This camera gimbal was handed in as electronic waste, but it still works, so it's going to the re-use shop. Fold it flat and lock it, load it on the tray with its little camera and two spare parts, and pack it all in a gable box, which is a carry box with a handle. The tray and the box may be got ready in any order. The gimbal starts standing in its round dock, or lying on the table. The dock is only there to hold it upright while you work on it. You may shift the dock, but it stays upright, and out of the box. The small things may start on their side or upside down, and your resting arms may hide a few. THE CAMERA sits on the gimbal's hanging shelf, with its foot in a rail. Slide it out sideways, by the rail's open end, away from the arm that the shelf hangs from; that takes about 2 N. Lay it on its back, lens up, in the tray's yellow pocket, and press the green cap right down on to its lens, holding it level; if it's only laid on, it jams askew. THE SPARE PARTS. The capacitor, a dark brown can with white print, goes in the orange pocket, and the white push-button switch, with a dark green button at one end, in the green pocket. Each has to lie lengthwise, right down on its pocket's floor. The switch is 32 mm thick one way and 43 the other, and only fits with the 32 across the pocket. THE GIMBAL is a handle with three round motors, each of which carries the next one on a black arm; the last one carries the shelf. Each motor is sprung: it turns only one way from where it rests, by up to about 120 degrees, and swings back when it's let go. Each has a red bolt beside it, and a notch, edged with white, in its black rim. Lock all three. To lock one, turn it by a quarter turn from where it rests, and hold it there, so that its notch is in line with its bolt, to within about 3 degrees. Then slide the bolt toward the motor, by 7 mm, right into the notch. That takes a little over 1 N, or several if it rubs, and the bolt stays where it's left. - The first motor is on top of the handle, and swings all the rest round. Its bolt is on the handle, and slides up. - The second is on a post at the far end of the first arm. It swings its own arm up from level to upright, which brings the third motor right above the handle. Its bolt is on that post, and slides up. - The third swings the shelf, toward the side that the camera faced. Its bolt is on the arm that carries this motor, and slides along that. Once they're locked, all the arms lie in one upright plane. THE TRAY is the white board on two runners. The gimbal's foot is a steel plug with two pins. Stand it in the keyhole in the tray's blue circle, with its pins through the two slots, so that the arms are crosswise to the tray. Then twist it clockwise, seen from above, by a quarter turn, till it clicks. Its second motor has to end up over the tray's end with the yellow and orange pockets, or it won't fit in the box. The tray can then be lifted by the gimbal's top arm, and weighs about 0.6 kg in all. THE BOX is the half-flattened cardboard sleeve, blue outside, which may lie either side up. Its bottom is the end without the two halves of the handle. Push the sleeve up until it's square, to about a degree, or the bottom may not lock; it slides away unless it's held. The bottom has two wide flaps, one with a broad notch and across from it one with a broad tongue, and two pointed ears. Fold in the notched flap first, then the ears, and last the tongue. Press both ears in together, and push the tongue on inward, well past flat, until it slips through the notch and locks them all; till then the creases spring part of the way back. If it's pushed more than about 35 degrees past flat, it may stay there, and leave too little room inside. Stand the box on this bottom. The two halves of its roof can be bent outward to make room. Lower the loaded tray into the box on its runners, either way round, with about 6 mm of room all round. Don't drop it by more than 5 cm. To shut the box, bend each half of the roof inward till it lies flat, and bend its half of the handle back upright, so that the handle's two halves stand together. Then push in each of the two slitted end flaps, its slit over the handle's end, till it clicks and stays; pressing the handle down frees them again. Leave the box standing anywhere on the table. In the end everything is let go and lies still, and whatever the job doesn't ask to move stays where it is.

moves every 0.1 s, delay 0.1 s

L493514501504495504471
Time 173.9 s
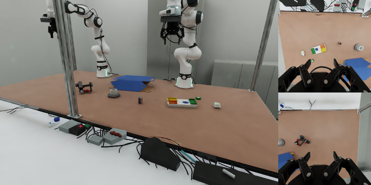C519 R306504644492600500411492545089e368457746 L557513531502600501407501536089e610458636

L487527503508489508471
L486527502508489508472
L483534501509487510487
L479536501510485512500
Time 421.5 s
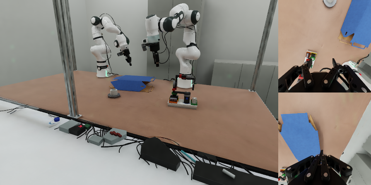C519 R477575711533594490526501596000e378454782 L536553569517598513491488599080e606457643

L456507517501479494500
L458508515500480494500
L458512514500480494500
L457516514500479494500
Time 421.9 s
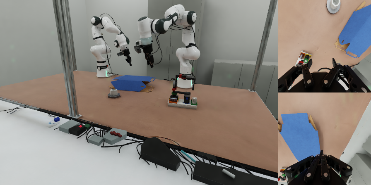C519 R477575711533594490526501596000e378454782 L524555575518596519472487595080e598459639

L459517512501480494500
L459519512501479494500
L459520511501479493500
L460520510500480493500
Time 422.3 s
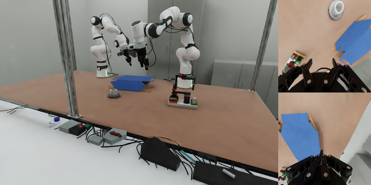C519 R477575711533594490526501596000e378454782 L513562580519595525455486588080e589463635

L459521510500480493500
L458521511500479493500e469524484
L460520511500480493500e471524485
L459521511500480494500
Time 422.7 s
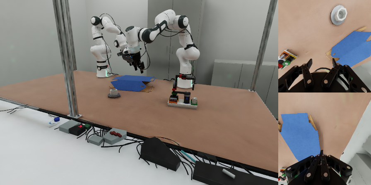C519 R477575711533594490526501596000e378454782 L501569585519594530438487578080e581469631

L459521510501479494500
L461520508501479494500
L460521508500479494500
L459522509500479493500
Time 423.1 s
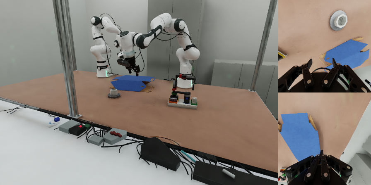C519 R477575711533594490526501596000e378454782 L490576589517592536425489565080e573475628

L459521510500480493500
L458522511500480493500
L457523512500480493500
L458522511499481493500
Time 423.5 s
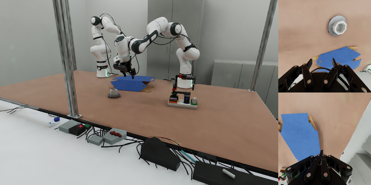C519 R477575711533594490526501596000e378454782 L480583593514590541413491549080e566483625

L458523511499481493500
L459521511499481493500
L463519509499483494500
L469515507499485495500
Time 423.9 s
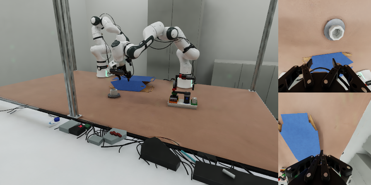C519 R477575711533594490526501596000e378454782 L469591597511589545406495533080e560492623

L473512505499489496500
L477509503498492496500
L480507503498494497500
L482505503498495497500
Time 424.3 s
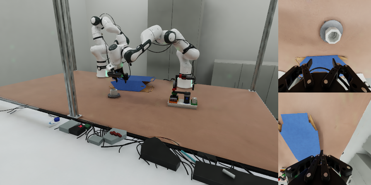C519 R477575711533594490526501596000e378454782 L462595599509588547403497525080e556498623

L484504503498495497500
L486504503498496497500
L487504502498496497500
L487504503498496497500
